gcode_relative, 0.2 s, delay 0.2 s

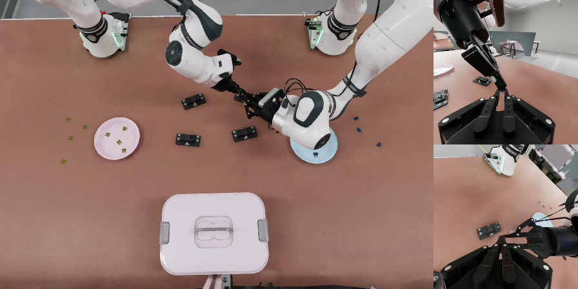R 322 98 130, -12 60 -79, 68 63 38, 3. L 334 115 110, -68 -63 -38, -69 73 3, 16. Camera 869 28 1034, -35 -3 -94, -1 100 -2

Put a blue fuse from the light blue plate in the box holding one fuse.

T1 G91 G1 X-0.1 Y-0.3 Z2.0 A0.0 B0.0 C0.0 S0.1
T2 G91 G1 X1.2 Y0.3 Z-0.6 A0.0 B0.0 C0.0 S28.7
